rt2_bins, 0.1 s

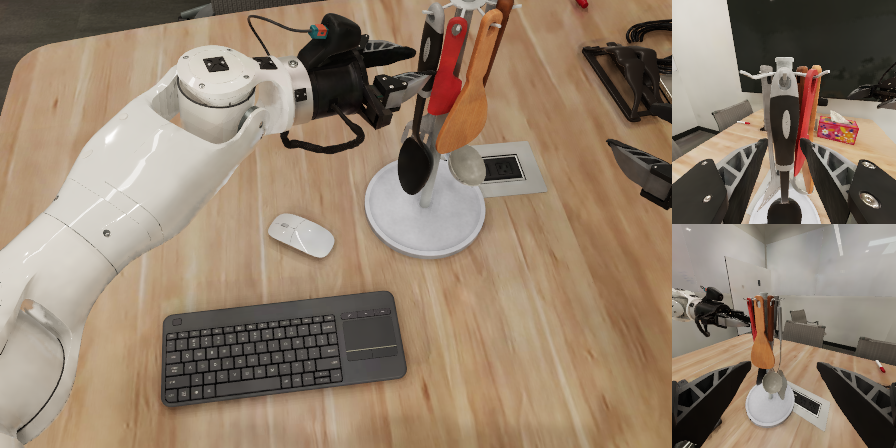R 461 -369 345, 84 51 -17, 52 -85 0, 82. L 605 -151 340, 31 -93 -18, -95 -32 -1, 39. Camera 95 16 800, 54 -8 -84, -14 -99 0

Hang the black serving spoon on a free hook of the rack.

0 128 128 128 128 128 128 0 125 133 128 129 128 128 133
